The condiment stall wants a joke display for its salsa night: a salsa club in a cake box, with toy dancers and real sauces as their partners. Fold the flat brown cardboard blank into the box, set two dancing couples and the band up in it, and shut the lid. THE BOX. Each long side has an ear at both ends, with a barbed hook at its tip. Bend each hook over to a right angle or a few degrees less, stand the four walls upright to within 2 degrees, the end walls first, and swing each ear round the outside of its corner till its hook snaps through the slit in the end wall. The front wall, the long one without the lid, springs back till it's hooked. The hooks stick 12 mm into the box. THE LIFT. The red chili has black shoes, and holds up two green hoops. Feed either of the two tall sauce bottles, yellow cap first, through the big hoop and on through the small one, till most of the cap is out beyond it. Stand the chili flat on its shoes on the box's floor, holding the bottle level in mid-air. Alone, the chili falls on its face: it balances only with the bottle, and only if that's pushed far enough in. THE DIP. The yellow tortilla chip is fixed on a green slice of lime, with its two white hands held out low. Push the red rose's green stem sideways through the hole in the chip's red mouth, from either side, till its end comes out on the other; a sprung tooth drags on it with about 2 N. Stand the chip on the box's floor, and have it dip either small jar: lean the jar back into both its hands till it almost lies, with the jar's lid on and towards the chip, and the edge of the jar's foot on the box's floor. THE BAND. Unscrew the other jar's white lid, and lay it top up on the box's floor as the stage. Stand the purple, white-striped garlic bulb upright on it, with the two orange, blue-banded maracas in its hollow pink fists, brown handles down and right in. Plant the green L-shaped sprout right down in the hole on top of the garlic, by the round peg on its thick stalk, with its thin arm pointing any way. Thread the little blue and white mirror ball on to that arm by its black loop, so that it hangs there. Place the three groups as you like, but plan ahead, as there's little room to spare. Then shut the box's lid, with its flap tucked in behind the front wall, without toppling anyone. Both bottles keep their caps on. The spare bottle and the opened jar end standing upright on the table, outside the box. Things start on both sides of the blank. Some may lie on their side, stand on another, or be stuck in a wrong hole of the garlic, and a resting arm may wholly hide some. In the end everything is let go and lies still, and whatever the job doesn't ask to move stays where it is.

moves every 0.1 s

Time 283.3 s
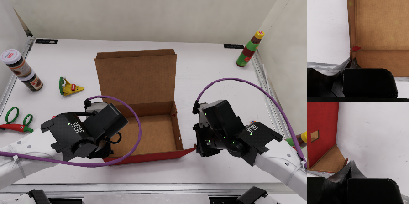C559 R543658300473591531594518529000 L469653295497593536599498512005

R491490506503500502500
R492491506503500502500
R492491505503499502500
R493490505503499502500
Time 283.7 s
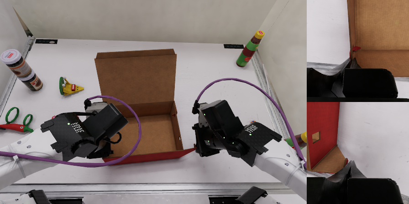C559 R542658300473591531594518528000 L469653295497593536599498512005

R493491505502498502500
R493491505502498502500
R493491505502498502500
R493490505503498502500
R493490505503498502500
R493490505503498502500
R493490505503498502500
R493490505503498502500
R493490505503498502500
R493490505503498502500
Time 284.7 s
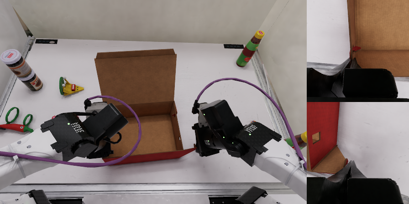C559 R542658300473591532594518528000 L469653295497593536599498512005

R493491504502499502500
R495494503
R496497500
R496498499
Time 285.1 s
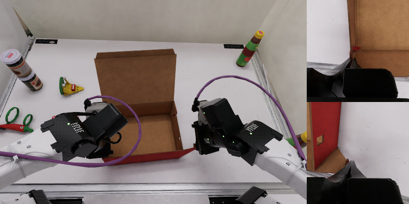C559 R542656302474590534594517528000 L469653295497593536599498512005

R496498499
R496499499
R496498499
R496498499
R496499499
R496499499
R496499499
R496499499
R502499500
R507499501
R511497501
R513496499
R515496498
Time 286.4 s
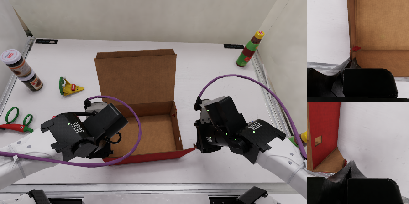C559 R543655303471590534594520528000 L469653295497593536599498512005

R515496496
R513498495
R513499494
R513499493
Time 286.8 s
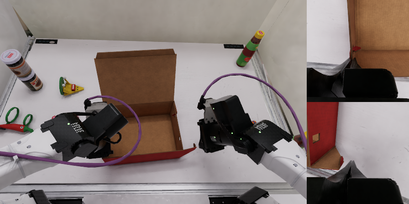C559 R545654303471589534594520529000 L469653295497593536599498512005

R514498493
R512498493
R510499494
R508501494
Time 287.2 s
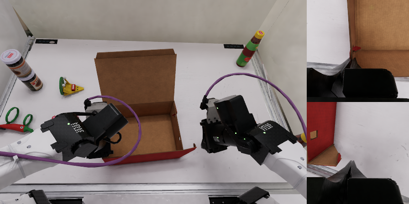C559 R546653302470589534594520529000 L469653295497593536599498512005

R507501495
R507501495
R507501495
R507501495
R507501496
R507501496
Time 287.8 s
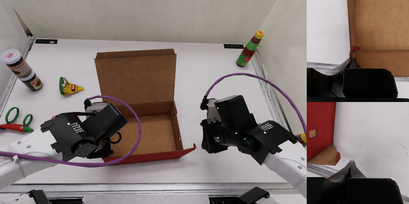C559 R547653302471589534594520529000 L469653295497593536599498512005

R506501496
R505501496
R504501497
R504501497
R504501497
R504501497
R504501497
R504501497
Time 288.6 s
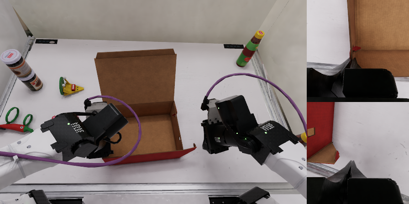C559 R548653302471590533594519529000 L469653295497593536599498512005

R503501498
R502501498
R501501499
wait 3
R502489499
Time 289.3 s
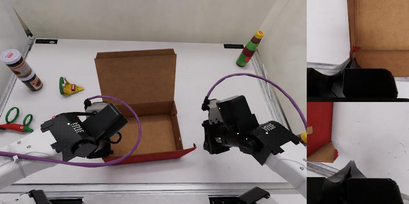C559 R548653301471590533594519529000 L469653295497593536599498512005

R503478499
R503469500
R504468498
R505481495499504496523
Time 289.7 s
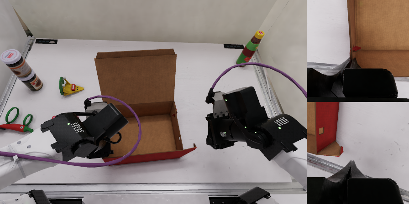C559 R548644303471589536594519529001 L469653295497593536599498512005

R505492493498509492523
R501499494498516489540
R496500497499522487524
R491500502500528488540
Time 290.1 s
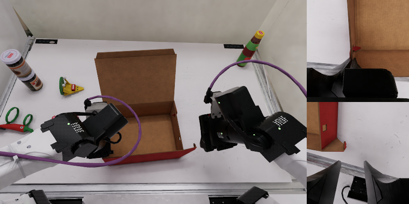C559 R546641301480591536597513522046 L469653295497593536599498512005

R488501504501532489526
R487502505502534491528
R486501505502535492512
R493501505503528494508
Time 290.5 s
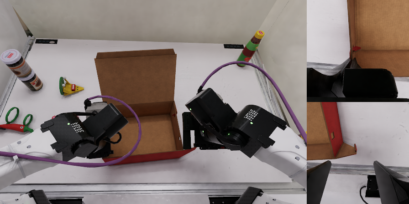C559 R540641301495593538600506498078 L469653295497593536599498512005

R494501505502527495500
R496501503502526496500
R495501503502523496500
R495502502501522496500
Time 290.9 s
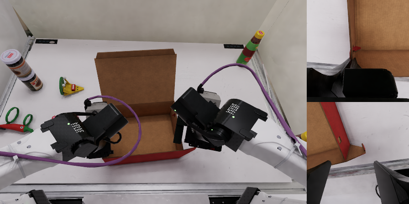C559 R536641302503593537598505479078 L469653295497593536599498512005

R498503501501521496500
R498502502501521496500
R500502501501517496500
R501502501501519496500
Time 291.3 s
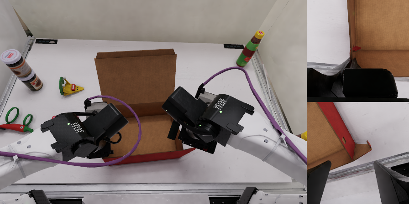C559 R533641302508593535593506463078 L469653295497593536599498512005

R501502500500522496500
R502502501499524496500
R503503501499524496500
R507503500499519496500
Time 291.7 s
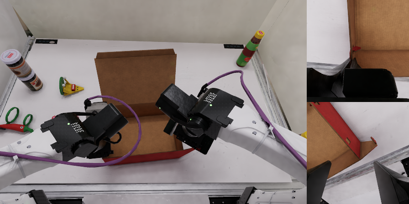C559 R531641303513594531584506446078 L469653295497593536599498512005

R509503498499516496500
R509503498500510496500
R507503498500507495500
R507504499500505495500
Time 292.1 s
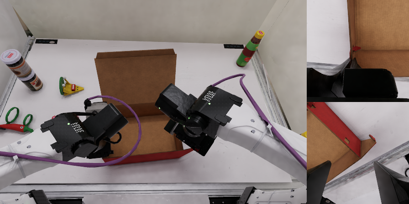C559 R532640303514594530579507440078 L469653295497593536599498512005

R507504499500503495500
R507504499500503495500
R507504499500502495500
R507504499500502495500
R507504499500502495500
R507504499500502495500
R507504499500502495500
R507504499500502495500
R507504499500502495500
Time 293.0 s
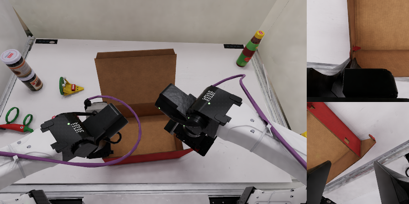C559 R532640302515594529579506439078 L469653295497593536599498512005

R506504499500502495500
R506503500500501496500
R505502500501501497500
R504500501
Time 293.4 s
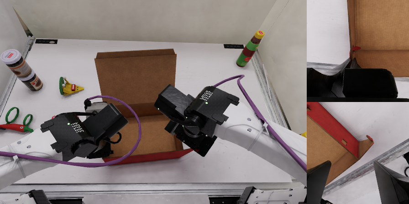C559 R533641302517594528578504437078 L469653295497593536599498512005

R503500500
R503501500
R503500500
R503501501
R504500501
R504500501
R503500500
R503500500
R503501500
R504510501
R504519501500500497500
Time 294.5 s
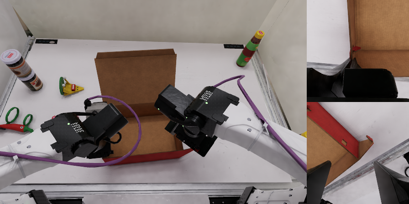C559 R533641302518594528577504437078 L469653295497593536599498512005

R504526501
R504530501
R502528502
R501524502
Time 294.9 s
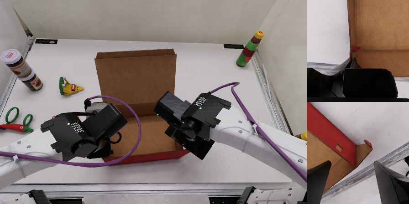C559 R533648302519594527577502437078 L469653295497593536599498512005

R500518503
R501513503
R500510506502496499500
R500509509501494499500
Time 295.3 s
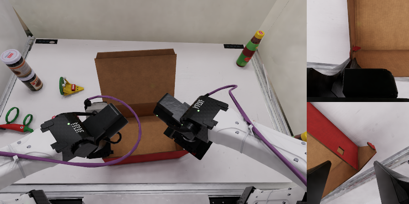C559 R533650302518594528578504437078 L469653295497593536599498512005

R501508508501494498500
R502508508501490498492
R501506507501486498492
R499505506501479498484
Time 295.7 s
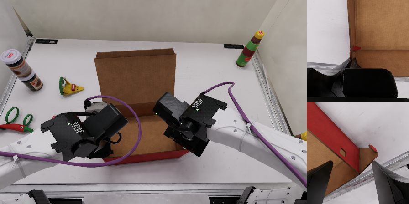C559 R532651304517594529583502444070 L469653295497593537599498513005

R496505506502475499489
R496505504502475500487
R494503504502477501494
R493501503502479502490
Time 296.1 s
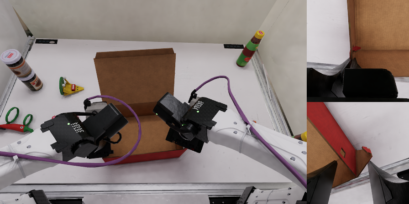C559 R532652304514594531592499461055 L469653295497593537599498513005

R492500502502480503493
R492500501502481504489
R491500501502481505493
R491500500502481505490
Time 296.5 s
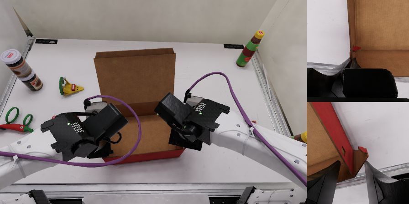C559 R532652304510594533597498476044 L469653295497593537599498513005

R489500500502481505494
R489500500502478505485
R488500500502475506489
R489500501502480506492
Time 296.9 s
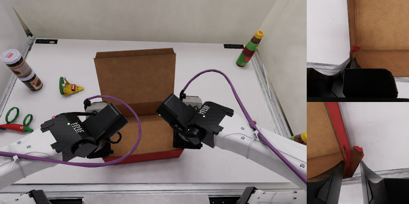C559 R532652303505594534600497493029 L469653295497593537599498513005

R488500501502486506500
R489500502502491506500
R489500503502494506500
R489500503502496506500
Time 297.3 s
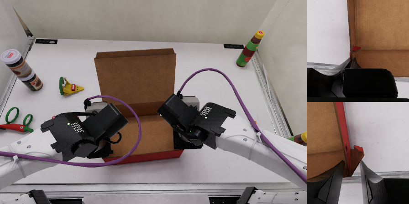C559 R531652303503594533600497500029 L469653295497593537599498513005

R490500503502496507500
R490500503502497507500
R490500503502497507500
R490500503502497507500
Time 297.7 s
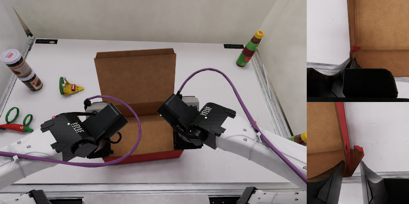C559 R531652303503594533600497501029 L469653295497593537599498513005

R490500503502497507500
R490500503502498507500
R490500503502498507500
R490500503502498507500
R490500503502498507500
R490500503502498507500
R490500503502498507500
R490500503502498507500
R490500503502498507500
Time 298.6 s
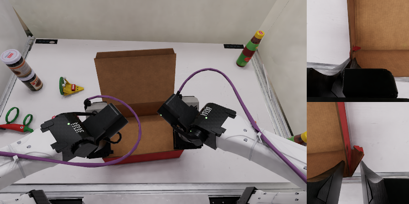C559 R531652303501594534600498501029 L469653295497593537599498513005

R491500503502498506500
R492500502502498504500
R494500502501499503500
R495500502
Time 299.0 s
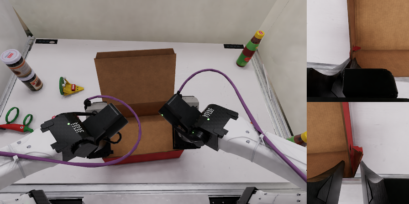C559 R530652303498594534600501502029 L469653295497593537599498512005

R496500501
R496500501
R496500501
R496500501
R496500501
R497500501
R498500501
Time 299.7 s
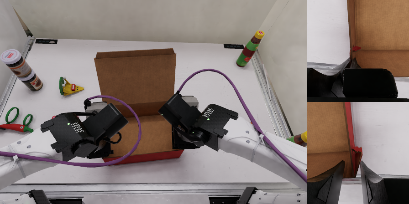C559 R529652303497594534600502502029 L469653295497593537599498512005

hold
hold
hold
R500500502501496500495
R500500503501493500495
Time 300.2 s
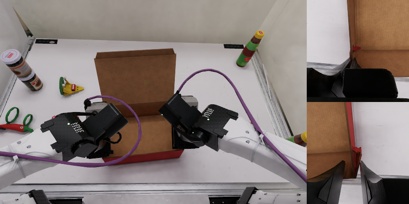C559 R529652304496594535600503504026 L469653295497593537599498512005

R500500503501493500492
R501499502500494500495
R501499503500496500492
R501499503501498500494
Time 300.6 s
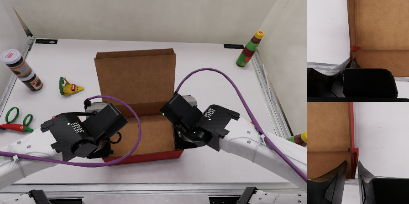C559 R529653304495594534600502509018 L469653295497593536599498512005

R501499503501499500490
R500499502501499501493
R500499502501500501494
R498499502
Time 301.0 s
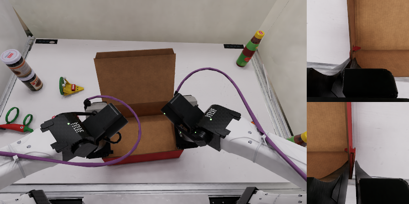C559 R530653304495594534599502510009 L469653295497593536599498513005

R498499502501500501491
R498499502500500501491
R500499502500500500495
R500499502
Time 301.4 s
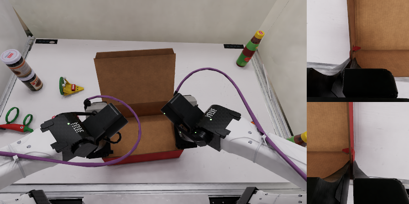C559 R529653304494594534599503511005 L469653295497593536599498513005

R500499502
R500499502
R500499502
R500499502
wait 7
R500499500501501500514 L500501500499500500514
R500500499501500500508 L501501499499500500508
R500500499501500500534 L501501499500500500535
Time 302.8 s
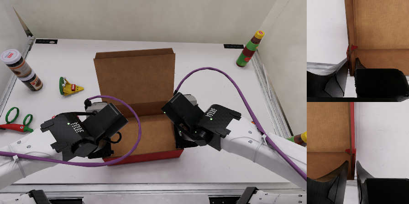C559 R529652305493593535599504511017 L470653295498593536599497512017

R501500497500500499525 L500501500500500501526
R503501496499500498520 L498501500500500502520
R504501495 L497501500
R504501495 L496501500
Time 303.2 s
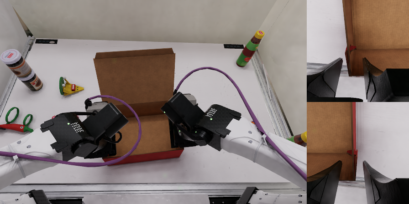C559 R528652305492593536599505511039 L470653295499593536599496512040

R504501495 L496501500
R504501495 L496501500
R504491493 L496491498
R504481492 L496481497
R504467490 L496467495
R506459489 L494458492
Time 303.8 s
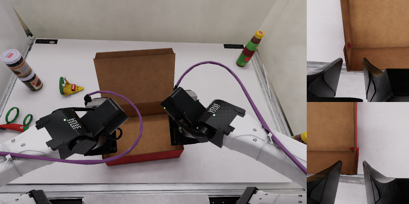C559 R527646306491593536599505511039 L472647296501593538599494512040

R508462486498500497500 L491462488499499504500
R510468485498500497500 L488469487498499505500
R512482485497500496500 L485484487497498506500
R512492486497501496500 L485492489498498506500
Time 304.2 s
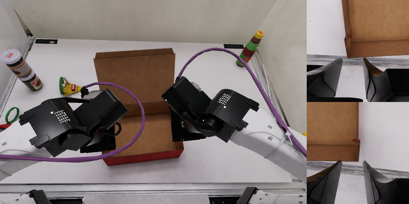C559 R527637305491593536599505511039 L472638295502593538599494510040

R509497488498500497500 L487498491498498505500
R507498490 L490499493499498504500
R506497492 L491498495500498503500
R505497493 L492498496500498503500
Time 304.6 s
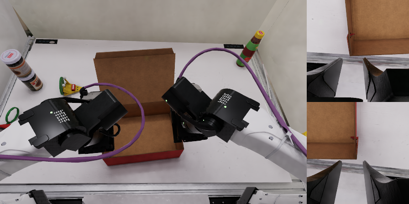C559 R528637304492593535599504511039 L471638294500593536599496511040

R505497493 L492498496500498503500
R505497493 L492498496500498503500
R505497493 L492498496500498503500
R505497493 L492498496500498503500
R505497494 L493498497500498503500
R504499496 L495498498
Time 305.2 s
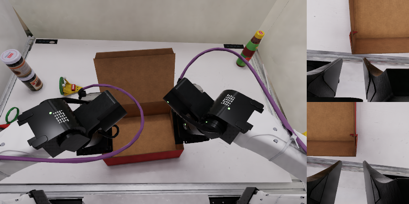C559 R529636303492593535599504511039 L470638293499594535599497512040

R503501498 L497498500
R502502499 L498498502
R501502499 L498498502
R501502500 L498499503
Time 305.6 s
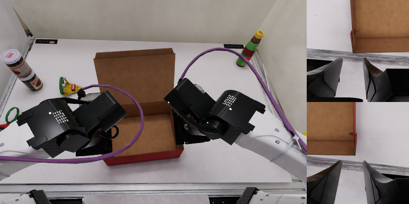C559 R529636302492593535599504511039 L470638292498594535599498512040

R501502500 L498499503
R501502500 L498499503
R501502500 L499499503
R501502500 L499499503
R501502500 L499499503
R501502501 L499499503
R501502501 L499499503
R502502501 L499499502
R502502501
R502502501
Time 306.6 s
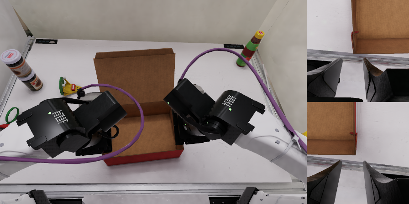C559 R529636302492593535599504511039 L470637293497593536599498512040

R502502501
R508502502498505501508 L491504513505500500513
R514502502497510504508 L483508525509499500513
R514502502497510504506 L482509526510499500509
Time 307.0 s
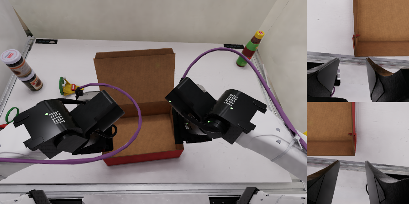C559 R531635303492593535600505507047 L467638295497592539599497513052

R517503500496512506505 L476510532512500500514
R516505497494512508505 L476509535514502500513
R518507496492514509500 L470510540516502501510
R513506496494510507500 L478507532514503501500
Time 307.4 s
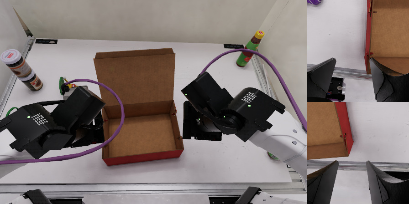C559 R536635304491594534599512494051 L458641303495587549599496516065

R511505495494510508500 L479504532515504501506
R511506494493510508500 L476503533515504502505
R516507496492513509500 L467505537517503502500
R512506496493510508500 L475502530514503502500
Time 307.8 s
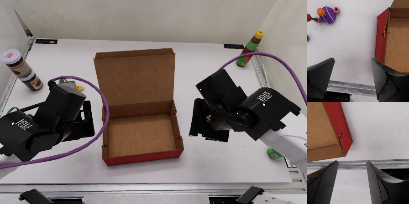C559 R541634305488594533597518482051 L449642311493580559599496517070

R510506494493510508512 L477500530515505501508
R510506493493510509512 L477499532516506501508
R513506493492512510509 L470502534517505501506
R511505494493510508500 L477500528514505501500
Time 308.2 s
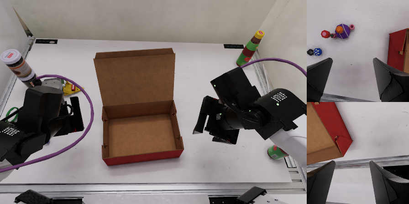C559 R545634305485594531592524470063 L438643317490572568598497518078

R509504493493510508500 L481497529515507501507
R509505493492510509500 L479495532517508501507
R512505493492512510500 L471497534519507501505
R509505493493509508500 L477496528516506501500
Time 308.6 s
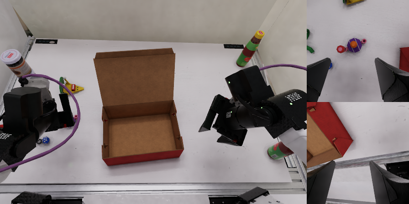C559 R550634305483594530586529458063 L428644323487564575598497519084

R507504491493509509513 L480492530517508501500
R507504491493510510513 L479490532519509502500
R511504491492513511509 L471491535521508502500
R507504492493510509500 L477494528517507502500
